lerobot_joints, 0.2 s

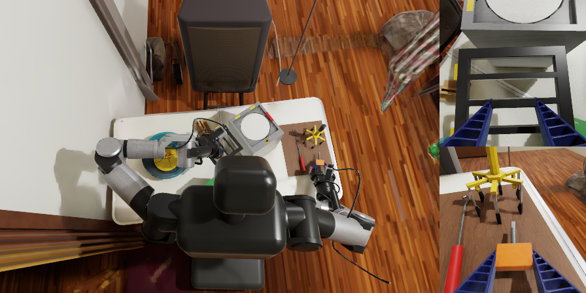R joints 5 -63 49 -75 -80 -42 -98, 314 -485 54, 93 -6 -37, -7 -100 0, 44. L joints -70 68 -72 -136 50 55 44, 339 43 251, 38 -46 -80, -79 -62 -1, 54. Camera -45 28 1403, 31 1 -95, 2 -100 -1
{"right_j1.pos": 5.5, "right_j2.pos": -62.8, "right_j3.pos": 49.3, "right_j4.pos": -74.6, "right_j5.pos": -80.3, "right_j6.pos": -42.0, "right_j7.pos": -98.2, "right_grip.pos": 43, "left_j1.pos": -70.5, "left_j2.pos": 68.0, "left_j3.pos": -72.4, "left_j4.pos": -135.9, "left_j5.pos": 49.6, "left_j6.pos": 54.6, "left_j7.pos": 44.5, "left_grip.pos": 52}

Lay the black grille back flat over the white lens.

{"right_j1.pos": 5.5, "right_j2.pos": -62.8, "right_j3.pos": 49.3, "right_j4.pos": -74.6, "right_j5.pos": -80.3, "right_j6.pos": -42.0, "right_j7.pos": -98.2, "right_grip.pos": 0, "left_j1.pos": -75.8, "left_j2.pos": 64.6, "left_j3.pos": -68.0, "left_j4.pos": -132.1, "left_j5.pos": 57.9, "left_j6.pos": 56.4, "left_j7.pos": 46.5, "left_grip.pos": 12}
